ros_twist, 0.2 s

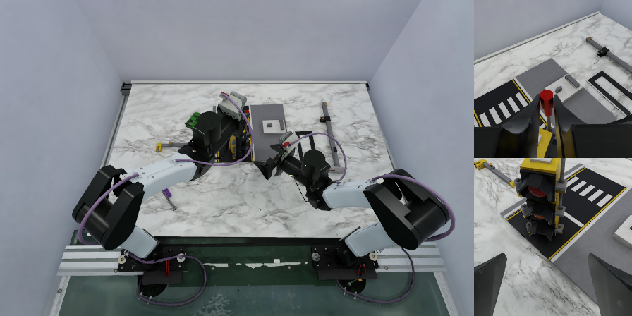R 318 -62 111, 70 71 -13, 71 -70 2, 85. L 398 6 231, 82 -58 -3, -58 -82 2, 13. Camera -108 40 840, 49 -1 -87, -1 -100 0

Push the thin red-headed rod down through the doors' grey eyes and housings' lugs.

right_twist: {linear: {x: 0.000, y: 0.000, z: 0.000}, angular: {x: 0.00, y: 0.00, z: 0.00}}
right_gripper: {position: 0.086}
left_twist: {linear: {x: 0.000, y: 0.000, z: -0.004}, angular: {x: 0.00, y: 0.00, z: 0.00}}
left_gripper: {position: 0.000}
